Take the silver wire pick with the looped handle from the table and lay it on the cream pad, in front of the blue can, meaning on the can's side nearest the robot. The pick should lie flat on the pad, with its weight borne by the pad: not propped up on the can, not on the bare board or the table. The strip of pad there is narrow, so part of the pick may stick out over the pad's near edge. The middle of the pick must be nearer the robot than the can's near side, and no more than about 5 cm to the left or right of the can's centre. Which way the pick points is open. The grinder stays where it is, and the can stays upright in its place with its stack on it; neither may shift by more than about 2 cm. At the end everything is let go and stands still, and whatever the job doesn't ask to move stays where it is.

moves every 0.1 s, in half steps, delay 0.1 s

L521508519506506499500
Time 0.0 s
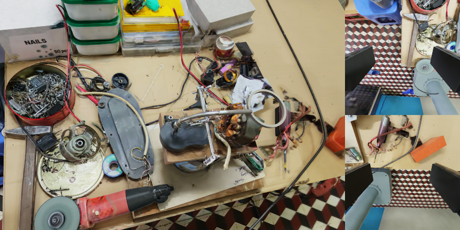C565 R644590296501600495597500524088e687569254 L436599270498600497597503524088e448576206

L543516538511512498500
L571526558517518497492
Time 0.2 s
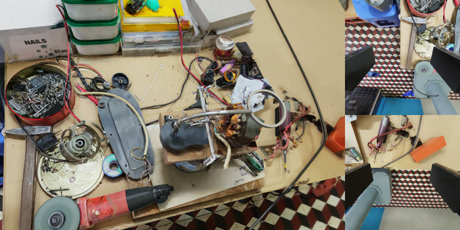C565 R644590296501600495597500524088e687569254 L438600273498600501598502522088e448577205

L592532579524524495492
L597536580524526495493
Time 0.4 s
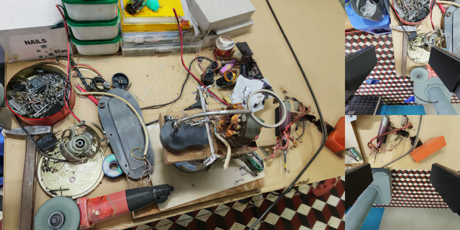C565 R644590296501600495597500524088e687569254 L444602278499600506599500517081e450578205

L596536580523526497495
L596534578523526497493
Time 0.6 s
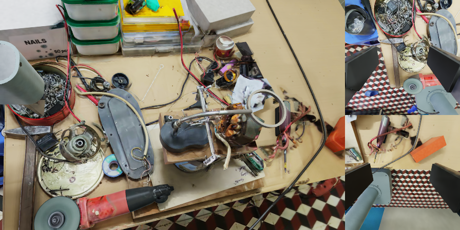C565 R644590296501600495597500524088e687569254 L456607290502598518600497505075e455579204

L596534578524524495494
L596534580524524495493
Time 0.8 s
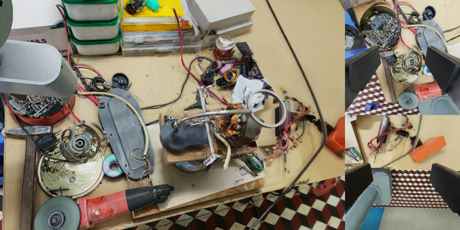C565 R644590296501600495597500524088e687569254 L467610299506596527600495495070e457580203

L596534580523526497495
L596536578523526497494
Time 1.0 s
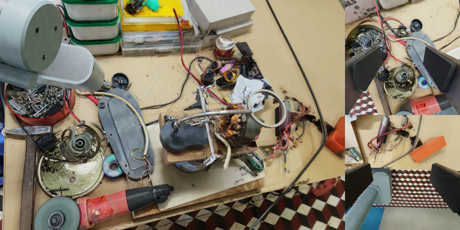C565 R644590296501600495597500524088e687569254 L477614309511593535599494485064e460580203

L596538578523524497494
L592546575523524497493
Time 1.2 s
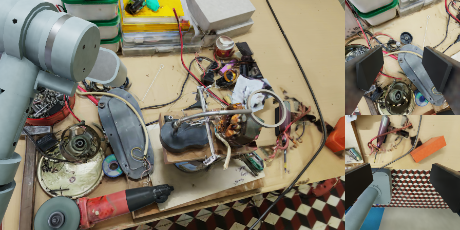C565 R644590296501600495597500524088e687569254 L487618318516589543597495475059e462580204

L591554572524526495494
L584568565523526497493
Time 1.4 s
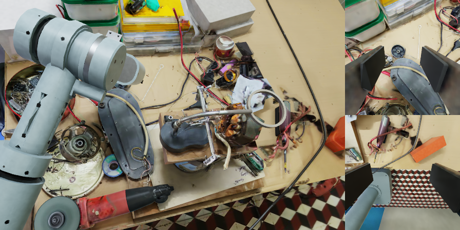C565 R644590296501600495597500524088e687569254 L494622324520586548595496468054e463580204

L581576562523524497494
L569574549513514499495
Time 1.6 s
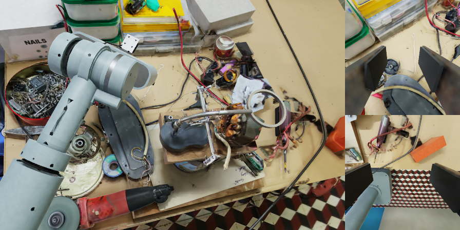C565 R644590296501600495597500524088e687569254 L505632334528579555590499456048e465580206

L557570541e526478542
L548556533e520478539
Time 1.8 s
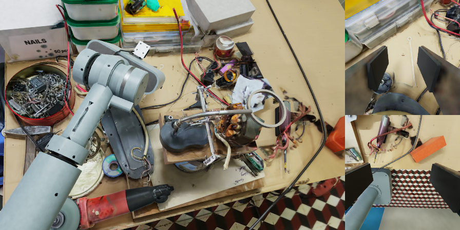C565 R644590296501600495597500524088e687569254 L511640339530577556588500453044e467578209

L536544522
L527530516
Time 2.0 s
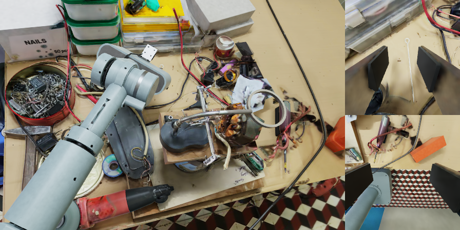C565 R644590296501600495597500524088e687569254 L515646342530577556588500453044e469576214

L520518510
L513506505
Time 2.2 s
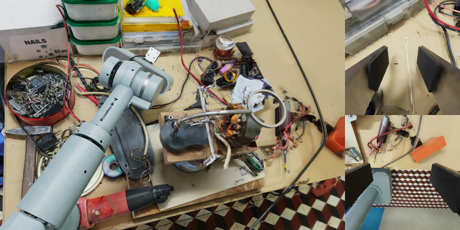C565 R644590296501600495597500524088e687569254 L517650343530578556588500453044e471575216

L508500500e495498503
L508498500e494500501
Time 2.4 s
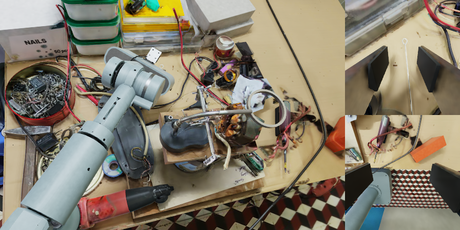C565 R644590296501600495597500524088e687569254 L518650344530578556588500453044e471574216

L508498502
L506498501
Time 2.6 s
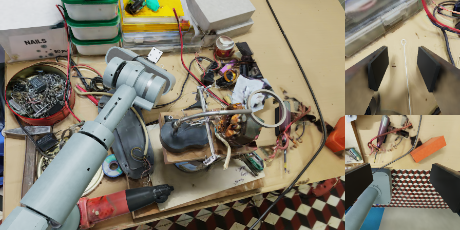C565 R644590296501600495597500524088e687569254 L518650344530577556588500453044e471574217

L506496499
L508496500
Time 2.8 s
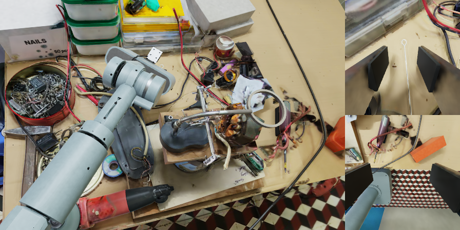C565 R644590296501600495597500524088e687569254 L518650344530577556588500453044e471574217

L508498500
L508498500
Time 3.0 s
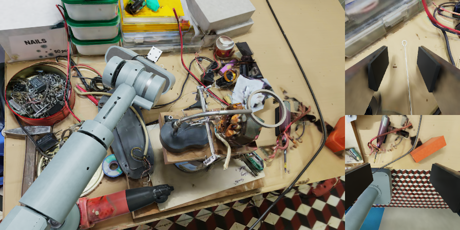C565 R644590296501600495597500524088e687569254 L518650344530577556588500453044e471574217

L508498500
L508496500
L504498501
hold
L507514495500502498484
L513528488500502498484
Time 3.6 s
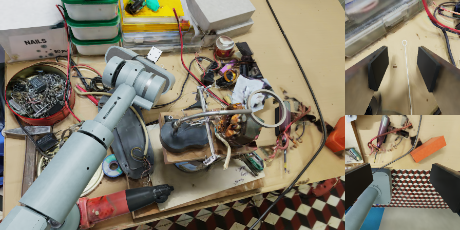C565 R644590296501600495597500524088e687569254 L518650344530577556588500453038e471574217

L508526491500500500489
L505520495500500500492
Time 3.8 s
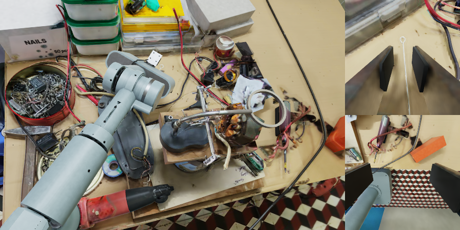C565 R644590296501600495597500524088e687569254 L519653343531577556588499453028e471574217

L505514497
L504510499
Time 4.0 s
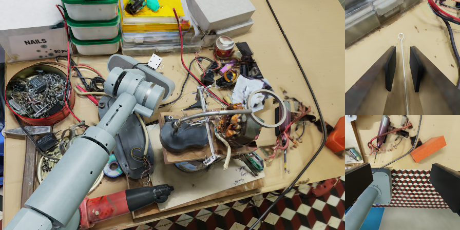C565 R644590296501600495597500524088e687569254 L520655342531577556588499453020e471574216

L504508501e490496508
L502506500e488496508
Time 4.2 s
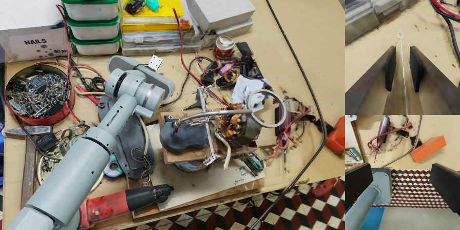C565 R644590296501600495597500524088e687569254 L520656343531577556588499452020e471574217

L500504500502502502480
L502502498500500502480
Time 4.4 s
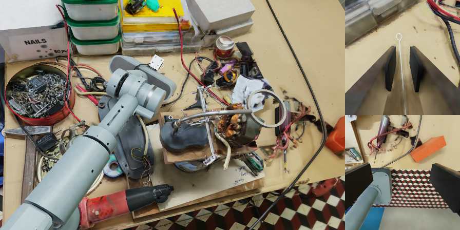C565 R644590296501600495597500524088e687569254 L520656343531576557588500452012e471573218

L502502498
L504500499
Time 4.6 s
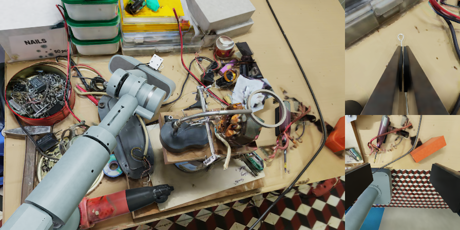C565 R644590296501600495597500524088e687569254 L520656343530577557588500452001e471573218

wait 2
L502492498
L502482498
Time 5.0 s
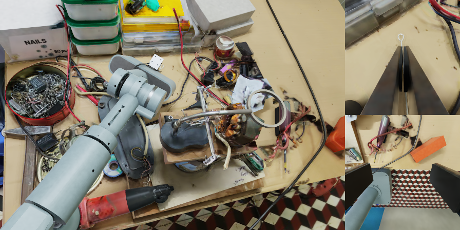C565 R644590296501600495597500524088e687569254 L520656343530577557588500452001e471573218

L502460500
L502440502
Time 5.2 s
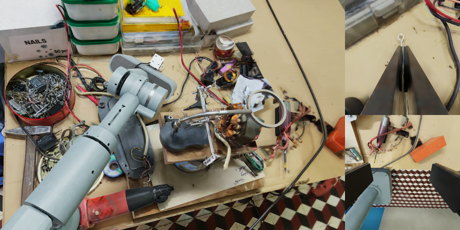C565 R644590296501600495597500524088e687569254 L521655343530577556588500452001e471574217

L502434502
L502434500
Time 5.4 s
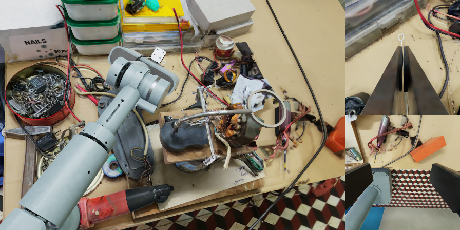C565 R644590296501600495597500524088e687569254 L521648343530577556588500452001e469574216

L502462500
L502490502e489500502
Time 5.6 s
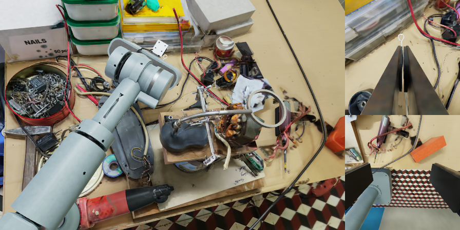C565 R644590296501600495597500524088e687569254 L521641343530577556588500452001e468575216

Le489500502
hold
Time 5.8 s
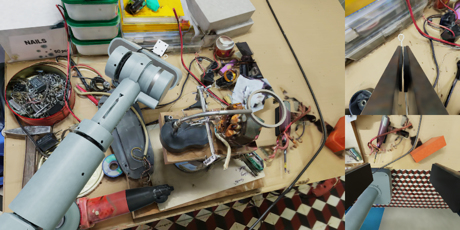C565 R644590296501600495597500524088e687569254 L521641342530577556588500452001e468575216

hold
hold
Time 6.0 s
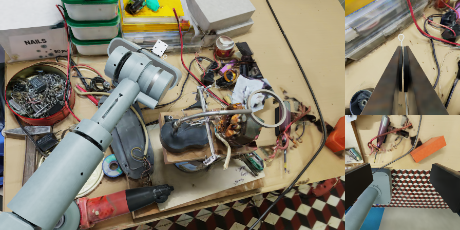C565 R644590296501600495597500524088e687569254 L520641342530577556588500452001e467574216

L483490482504506501500
L465482464507510504500
L438476438511514506500
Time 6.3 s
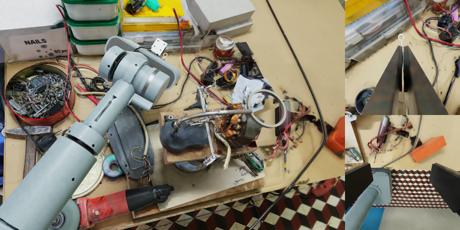C565 R644590296501600495597500524088e687569254 L518638340532576557587501450001e463576213

L423466418512518509500
L417468411512518511500e408522403
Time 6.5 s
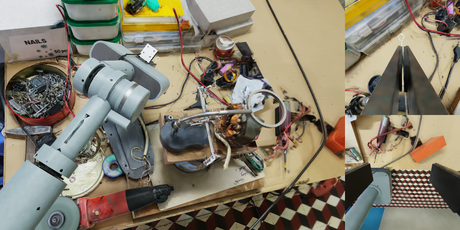C565 R644590296501600495597500524088e687569254 L511635333533574558583506445001e454579205

L420468407514520509500e409512401
L436472396512518509500
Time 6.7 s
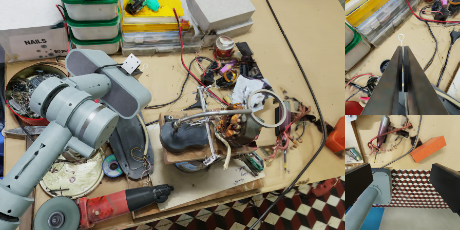C565 R644590296501600495597500524088e687569254 L503631323535572560578512439001e444581195

L446476388512518511500
L470484379514520509500
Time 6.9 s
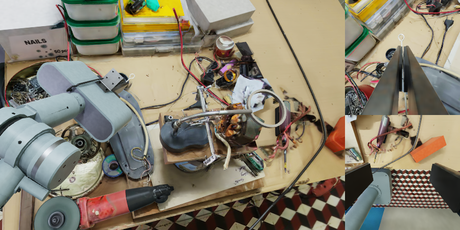C565 R644590296501600495597500524088e687569254 L496628315536571561575517436001e436581186

L489494371514520509500
L512504368517520508500
